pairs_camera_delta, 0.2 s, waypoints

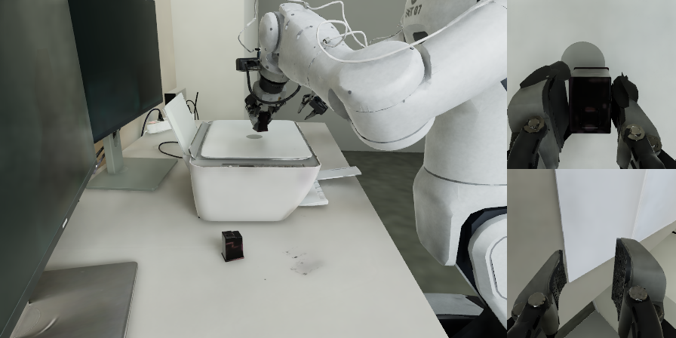R 206 -227 1452, -62 66 42, -74 -67 -6, 35. L 17 -125 874, -21 58 79, 93 -13 34, 28. Camera 393, 1 -93 -36

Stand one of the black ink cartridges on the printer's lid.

R: position x=+3 y=+16 z=-52 rotation rx=-0.4 ry=-5.4 rz=-2.7 grip=-11 | L: position x=+0 y=+14 z=+4 rotation rx=-0.3 ry=+0.2 rz=-0.1 grip=-28
